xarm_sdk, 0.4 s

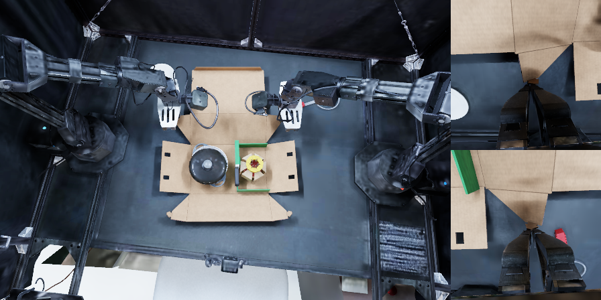R 135 -131 52, 0 0 -100, 99 12 0, 0. L 101 225 57, 0 -1 -100, -99 -13 0, 0. Camera -243 30 897, 29 2 -96, 10 -99 1
right.set_servo_cartesian([135.1, -130.6, 51.6, -179.7, -0.1, 96.7])
right.set_gripper_position(0)
left.set_servo_cartesian([101.1, 224.6, 56.6, 180.0, -0.6, -82.6])
left.set_gripper_position(0)

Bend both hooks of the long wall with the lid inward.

right.set_servo_cartesian([135.9, -124.4, 55.2, -179.9, -0.5, 96.3])
left.set_servo_cartesian([100.1, 218.6, 58.6, 179.9, -0.8, -82.9])
